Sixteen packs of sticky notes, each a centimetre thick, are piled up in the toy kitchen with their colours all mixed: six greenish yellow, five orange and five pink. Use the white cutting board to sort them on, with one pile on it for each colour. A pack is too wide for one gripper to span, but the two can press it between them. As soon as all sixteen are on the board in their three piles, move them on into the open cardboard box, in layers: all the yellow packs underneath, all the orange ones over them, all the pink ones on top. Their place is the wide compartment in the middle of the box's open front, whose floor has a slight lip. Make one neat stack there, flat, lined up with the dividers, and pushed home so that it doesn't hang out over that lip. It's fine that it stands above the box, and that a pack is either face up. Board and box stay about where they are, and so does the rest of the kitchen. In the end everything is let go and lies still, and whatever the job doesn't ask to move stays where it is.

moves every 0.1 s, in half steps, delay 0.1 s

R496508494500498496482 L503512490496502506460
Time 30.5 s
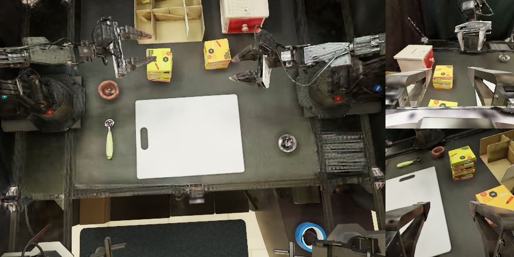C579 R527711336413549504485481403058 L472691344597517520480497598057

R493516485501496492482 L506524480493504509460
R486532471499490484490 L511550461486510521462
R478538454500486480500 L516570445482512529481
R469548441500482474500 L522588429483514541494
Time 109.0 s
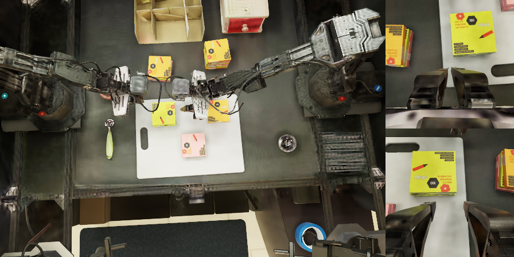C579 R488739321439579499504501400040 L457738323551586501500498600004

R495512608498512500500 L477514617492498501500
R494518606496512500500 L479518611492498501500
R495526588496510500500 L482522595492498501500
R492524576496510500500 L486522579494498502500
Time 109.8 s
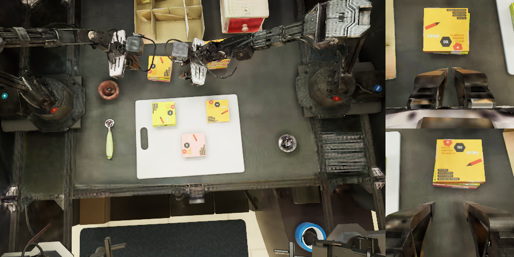C579 R488744348440580503495500400040 L452743351551586497503502600004

R482506503 L511510507
R474506502 L520510502
R470504500 L526508500
R470506502 L528508496
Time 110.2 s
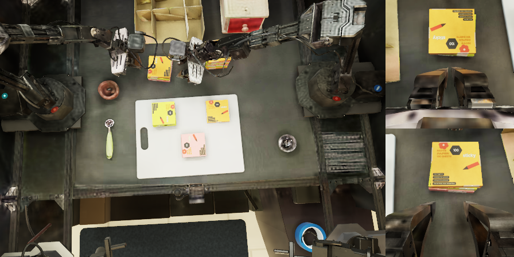C579 R485745349439580503495499400040 L454743353551586497502502600004

R474504500 L525506494
R478502498 L520506498
R486500499 L512504497
R492502497 L506506496
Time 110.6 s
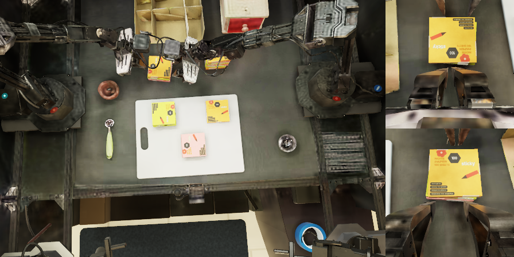C579 R481745350440580503495500400040 L458743353551586497502502600004

R494500496 L502506496
R496500496 L502506496
R496504496 L502506494
R496502496 L502506494
R496500496 L500504494
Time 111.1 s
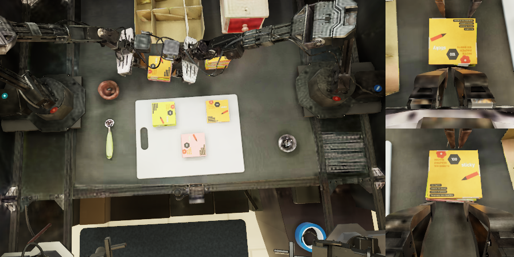C579 R481745350440580503495500400040 L458744352551586497503502600004

R498500496
R498500496
R500500496
R500500496
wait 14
L516500499
R498496500 L528500498
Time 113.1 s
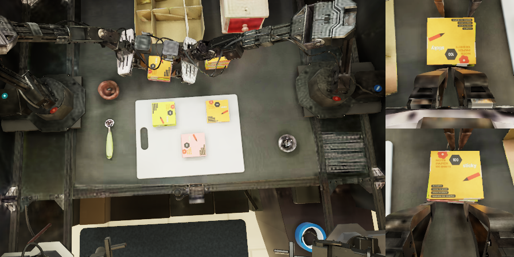C579 R480745349440580503495500400040 L458744352551586496503502600004

R494494500500498504500 L528498496500502498500
R490488499 L522494498
R484470499501500510500 L517488493
R478452498503500512500 L515484489502502494500
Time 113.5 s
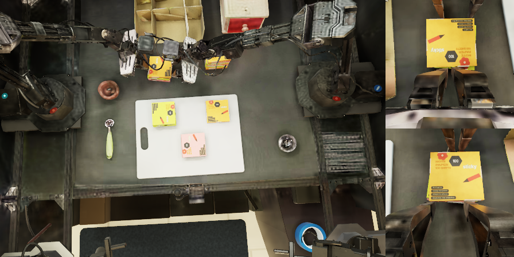C579 R481746349440580502496499400040 L460745352550587496503503600004

R480442496503500512500 L521468492502504494500
R482432497501500512500 L526452498505502492500
R503432486501500508500 L541440487505502490500
R520432476502498506500 L554434478505502488500
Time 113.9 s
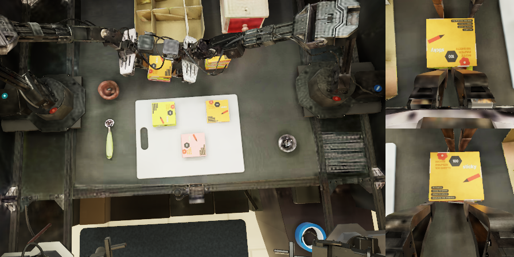C579 R481742349440580502495499400040 L460742352550587497502503600004

R544446455502496506500 L580448456505500488500
R563464439502494504500 L599462440503500486500
R582480424502492502500 L618472423503498484500
R597488419502492500500 L631474416503496482500
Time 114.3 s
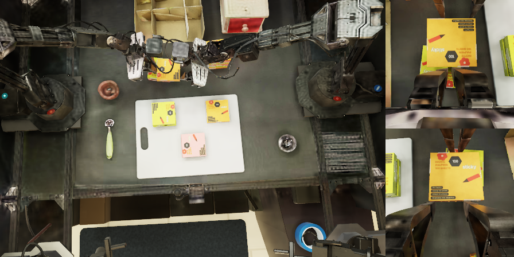C579 R493737340441581501497499400040 L472738343552585498499503600004

R605490414500492498500 L644470411506496480500
R607490414500492498500 L646468409506498478500
R603494420502490498500 L641466417506498478500
R598498426504490498500 L635466422506500478500
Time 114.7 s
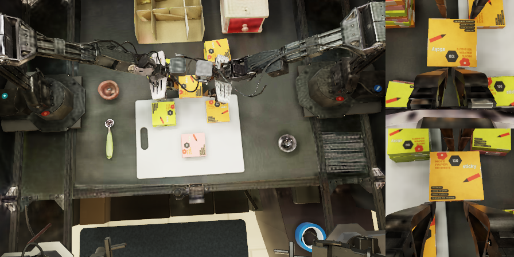C579 R512737325445584499500498400040 L491738327555583501494503600004

R585500439504490498500 L620464433506500478500
R577500446504490498500 L609462444504500478500
R557508460502494498500 L592468459504502480500
R545516469 L579476468503502482500
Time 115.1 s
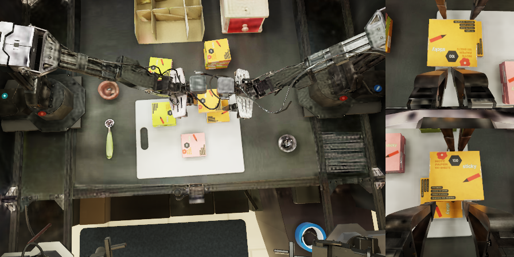C579 R525737316447585498502499400040 L504738317558581503491502600004

R528524482502496498500 L564480481503502484500
R521528492 L551486488501502484500
R510524497 L541480495501502484500
R504518498 L534476499499502486500
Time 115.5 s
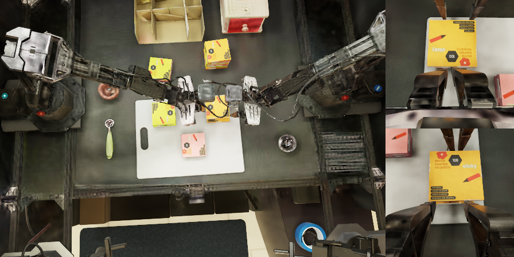C579 R531741312448585498503500400040 L510742313559580505491501600004

R498510500 L532468501499502486500
R500508502 L530466500499502486500
R498508502 L530464502499502486500
R498506502 L530464500499502486500
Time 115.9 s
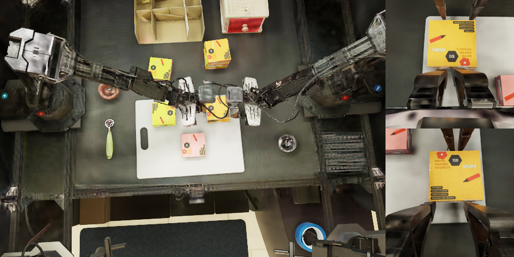C579 R531742312448585498503500400040 L510743313559580504491501600004

R498504502 L528464502499500486500
R500504502 L530462500501502486500
R500506500 L530462500501502486500
R498504502 L530462502499502486500
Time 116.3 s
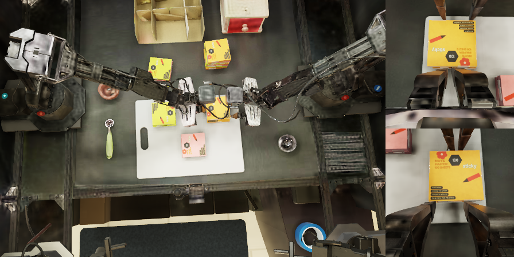C579 R531742312448585498504500400040 L510743313559580505491501600004

L528464502499502488500
R498504502 L530462500499502486500
R498504504 L528462502501502486500
R500506504 L528462504501502486500
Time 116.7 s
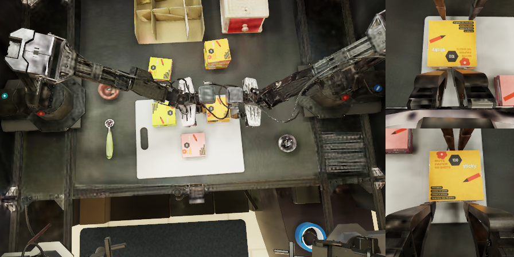C579 R531742312448585498504500400040 L510743313559580504491501600004

R498504502 L528462504499502486500
R498504504 L528462502499500486500
R498504506 L528462504499500486500
R496502504 L530462504499502486500
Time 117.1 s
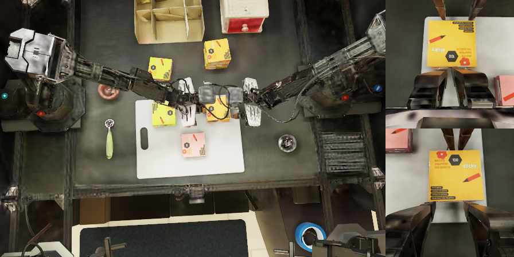C579 R531742312448585498504500400040 L510743313560580505491501600004

R496502504 L528462504499502488500
R496502504 L528462504499502486500
R498502506 L528462504499500488500
R496502504 L528462504499500486500
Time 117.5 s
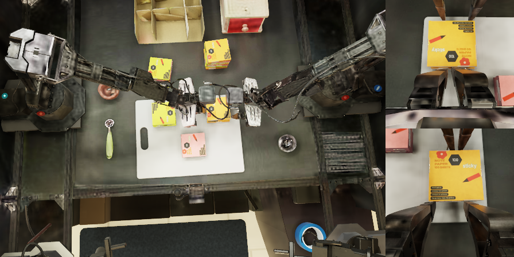C579 R531742311448585498504500400040 L510743312560580504491501600004

R496510502 L526472504501502488500
R498520502500498498500 L522482504501502488500
R500522502 L522484502499500488500
R498520502 L520486502499500490500
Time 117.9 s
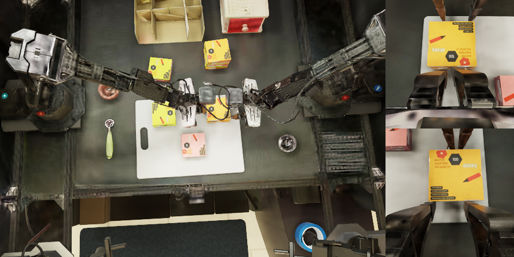C579 R531744311449586498504500400040 L510744312560580504491501600004

R496514502 L518482501499502490500
R498512502 L518482501499502490500
R506512504502498498500 L510486501501502492500
R512516505502498496500 L504492500500502496500
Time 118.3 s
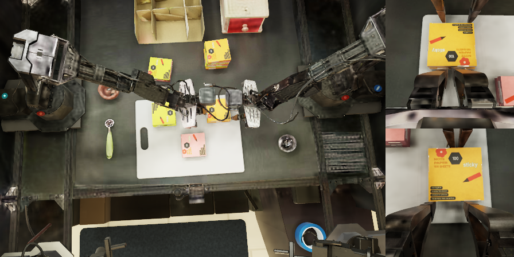C579 R532746311449586498504500400040 L511745312560580505491501600004

R522514506 L494486500
R531516509 L488478499
R537504509 L480474500
R539496509504500494500 L474472500
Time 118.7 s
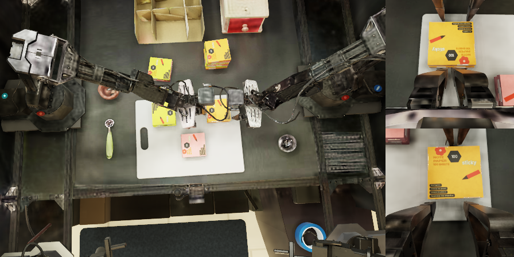C579 R533746311449586498505500400040 L510745312560580504491501600004

R519480508502500498500 L476464504
R502474506 L479460506
R474470524500506500500 L462454527502504498500
R451466538498510502500 L442454546502506502500
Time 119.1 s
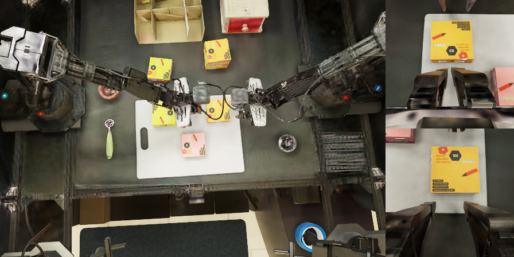C579 R534742312448586497507501400040 L506740312561580503493501600004

R425478562498514504500 L418464572500504504500
R406490575498516504500 L399482590498502506500
R393502588498516504500 L382496599496502506500
R385504589498516506500 L372504600495502508500
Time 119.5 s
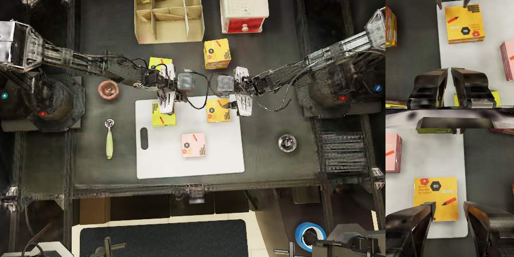C579 R518737322445584500503502400040 L489736324557582499503498600004

R384506591498518506500 L372502598493500507500
R387508589498518506500 L376502594493502509500
R397506580498514506500 L385504583493502509500
R406504577498514506500 L394506574495502508500
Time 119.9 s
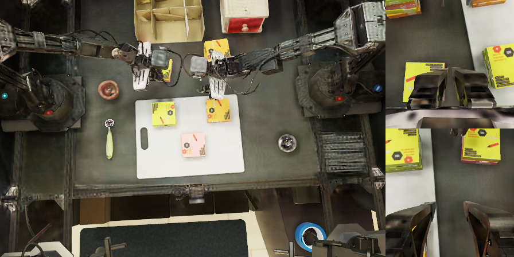C579 R498737336442581504495501400040 L469736341553585495508501600004

R425520564498512504500 L411524557495502508500
R435536555500510504500 L424542546495502508500
R455548541500508502500 L443554530496502506500
R469550532 L456558523
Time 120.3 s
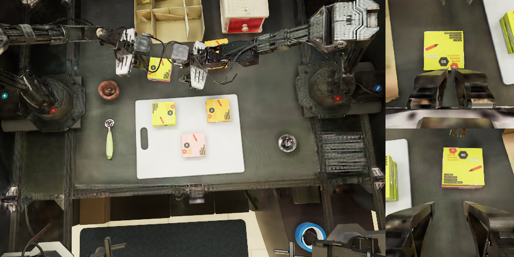C579 R486742344440580506490500401040 L457740350551586493511502599004

R482540521 L471548508
R489526517 L482536503496496504500
R485516515 L502520502498498502500
R483510513 L516508505500498500500
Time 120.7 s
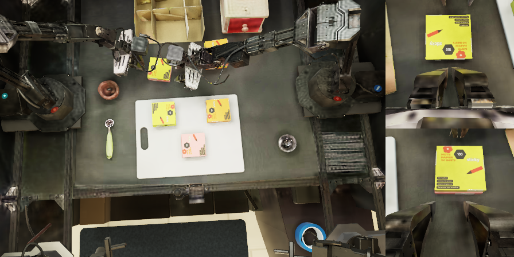C579 R483747346440580506489499401040 L455746352550586492511503599004

R483506513 L518504503
R487504513 L518504501
R493502513 L510504499
R499502512 L504502500
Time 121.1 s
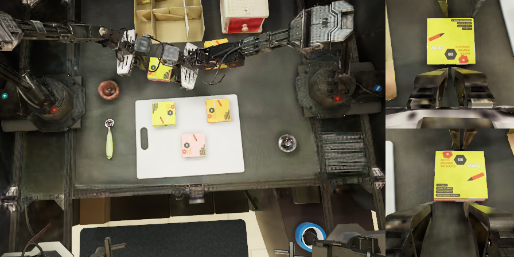C579 R480748346439579506489499401040 L458746352551586493511502599004

R503502512
R503504512
R503502512
R503502512
R501502510
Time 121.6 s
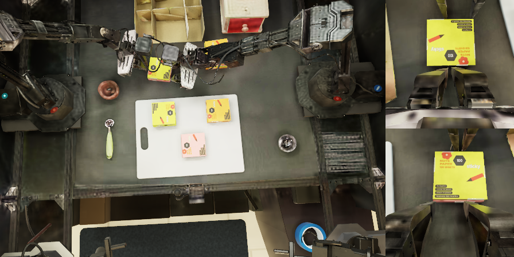C579 R480748346440579506489499401040 L458746352551586493511502599004

R502502504
hold
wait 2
R500500500 L510502499
R498498500 L520502500
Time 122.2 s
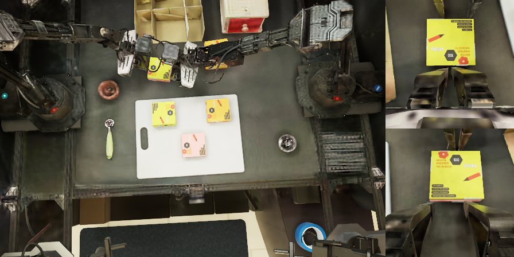C579 R480748347440580507488500401040 L458747352551586493510502599004

R496496500500500502500 L522498496
R492490501500500504500 L519494493502504498500
R482470501501500510500 L513488489502506496500
R476454502503500512500 L509486485502508496500
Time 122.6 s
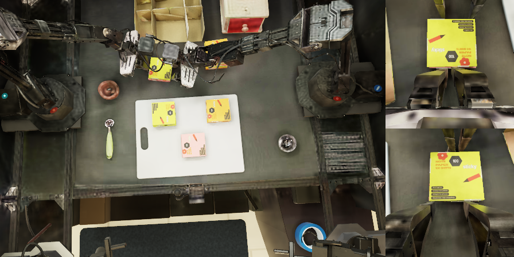C579 R480748348440580507488499401040 L460747352550586493509503600004

R476446500503500512500 L515476489502508494500
R478442500501498512500 L521464494505506492500
R480432496501498512500 L521456488504504494500
R481426488501498512500 L522448482504502494500
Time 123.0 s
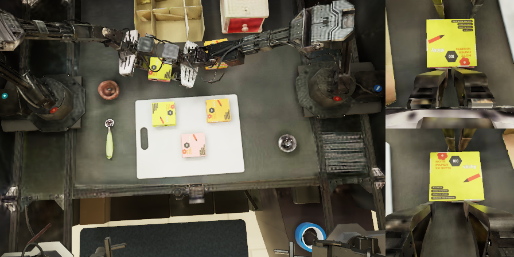C579 R480746347440580507488500401040 L460745352550586493509503600004

R489426463501496510500 L518446455502500494500
R497430442499492508500 L518446429502498494500
R499434414501488508500 L522450399502496494500
R500438396501486510500 L525454384505494492500
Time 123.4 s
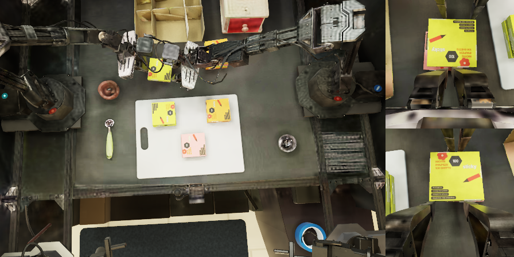C579 R481740342440580505490499401040 L460739346550586495504503600004

R503452388501484508500 L526466376505494490500
R503460390501484510500 L528472378505496488500
R500468400499484510500 L533476388505498488500
R499472410501484508500 L538476399505498488500
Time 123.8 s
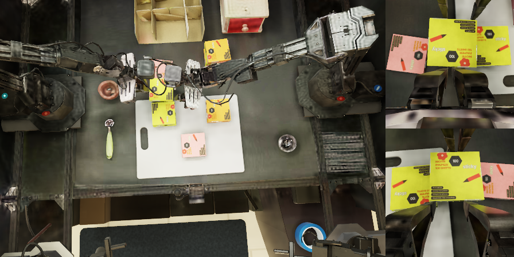C579 R483736321439580500499499400040 L462736323550587500493504600004

R494472427499488508500 L532478420507500489500
R489474437499492508500 L531478434507502489500
R487484459499494508500 L528484456505504490500
R488494471500496506500 L527488468505506492500
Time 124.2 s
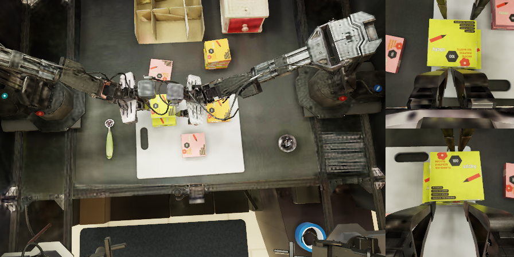C579 R485736310439580497504500400040 L464735311551586503489502599004

R489498487500498506500 L519496483503504492500
R491500491 L513500493502504494500
R490496495 L512496497500504494500
R490492499 L512494495500504494500
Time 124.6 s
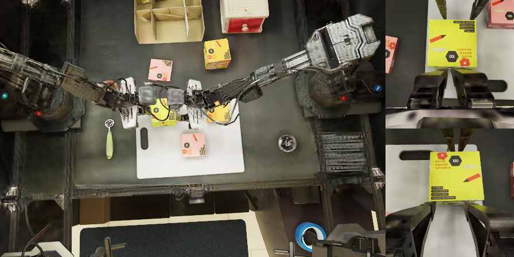C579 R485738308439579497504500400040 L464737309551586504489501599004

R490490497 L512492497500504494500
R490490497 L514490499500504494500
R490490497 L514490497501504492500
R492488499 L512492497500504494500
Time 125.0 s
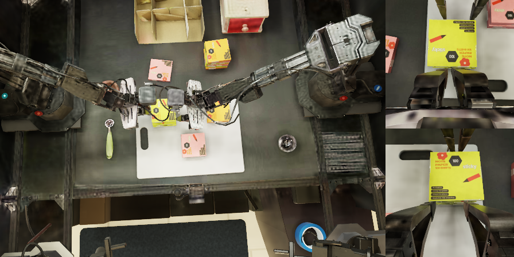C579 R485738308439579497505500400040 L464737309551586504489501599004

R490488497 L512490497500504494500
R492490497 L512492497500504494500
R490488497 L512490499500504494500
R492490497 L512492499500504494500
R492488499 L514490497500504494500
R490496495 L512498495500504494500
R491502493 L511506493500504494500
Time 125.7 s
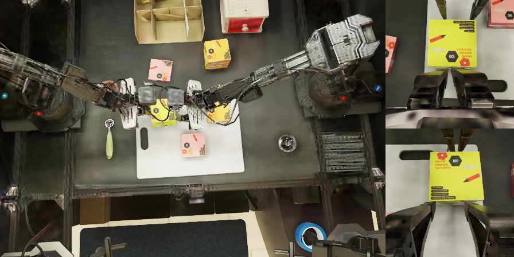C579 R485738308439579497505500400040 L464737309551586504489501599004

R491508491 L511510491500506494500
R491504491 L513506491500506494500
R491498493 L511502493500506494500
R491496493 L512498495500504494500
